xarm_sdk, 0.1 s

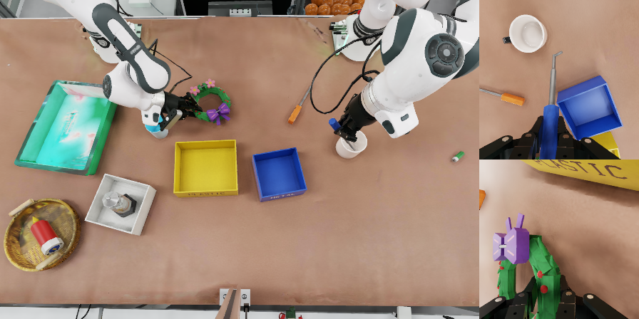R 325 -150 50, -16 63 -76, 40 -66 -64, 30. L 518 300 309, -8 -15 -99, 96 -26 -4, 20. Camera 860 33 1039, -32 -1 -95, 0 100 -1
right.set_servo_cartesian([325.4, -149.8, 50.0, -140.0, -8.2, 24.0])
right.set_gripper_position(288)
left.set_servo_cartesian([518.2, 300.3, 308.6, -177.7, 9.3, 75.3])
left.set_gripper_position(191)

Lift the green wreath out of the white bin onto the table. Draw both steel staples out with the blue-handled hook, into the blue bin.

right.set_servo_cartesian([323.8, -156.9, 41.1, -141.3, -9.5, 23.7])
right.set_gripper_position(1)
left.set_servo_cartesian([503.6, 277.1, 315.7, -176.7, 13.5, 76.5])
left.set_gripper_position(2)
